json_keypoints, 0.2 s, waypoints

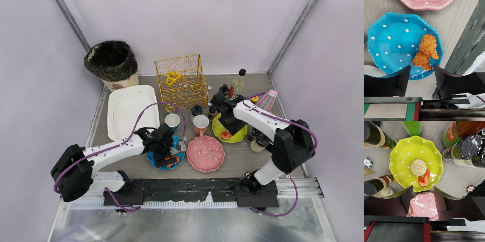R 275 -212 99, 26 -42 -87, -84 -55 1, 60. L 139 129 48, 3 -30 -95, -98 -18 3, 70. Camera -119 17 849, 51 2 -86, -1 -100 -3
{"right": {"points": [244.2, -162.3, 203.8, 308.6, -190.8, 98.8, 242.0, -234.2, 99.8]}, "left": {"points": [135.3, 165.0, 162.1, 94.6, 120.5, 49.0, 183.4, 136.7, 46.7]}}

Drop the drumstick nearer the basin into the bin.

{"right": {"points": [244.1, -162.3, 203.5, 308.7, -190.6, 98.5, 241.5, -234.4, 99.6]}, "left": {"points": [138.4, 162.3, 154.6, 100.3, 115.7, 41.3, 189.4, 131.9, 40.9]}}
